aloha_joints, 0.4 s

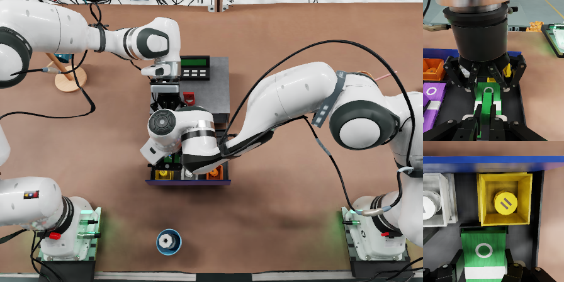R joints 43 54 39 -85 -46 129 -81, 225 177 54, 9 7 -99, 1 100 7, 54. L joints 6 45 -46 -104 0 95 136, 302 179 127, -80 3 -60, 1 100 4, 13. Camera -99 22 1033, 36 1 -93, 0 -100 -1
[0.103, 0.780, -0.807, -1.820, -0.007, 1.656, 2.367, 0.14, 0.748, 0.938, 0.689, -1.481, -0.809, 2.245, -1.414, 0.61]

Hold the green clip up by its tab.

[0.123, 0.801, -0.810, -1.818, -0.024, 1.650, 2.398, 0.00, 0.743, 0.950, 0.687, -1.491, -0.818, 2.268, -1.410, 0.16]
